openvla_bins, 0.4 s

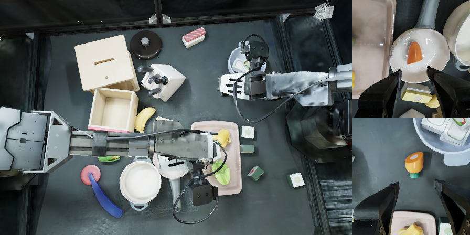R 170 -84 682, -14 -10 98, 98 10 15, 51. L 13 110 635, -19 27 94, -95 18 -24, 37. Camera 714, 1 -24 -97

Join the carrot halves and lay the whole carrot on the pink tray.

125 126 146 132 125 134 219 124 135 142 133 122 119 155
